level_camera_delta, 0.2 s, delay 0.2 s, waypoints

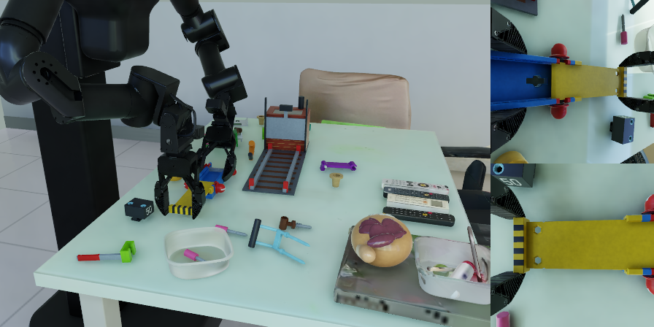R -161 531 1004, -1 100 -2, 97 1 -26, 68. L -100 537 1241, -18 71 -68, -97 0 25, 68. Camera 556, 0 37 93, 100 0 0

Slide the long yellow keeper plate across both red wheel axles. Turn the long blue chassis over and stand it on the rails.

R503500513501500500459 L500500501500501499459
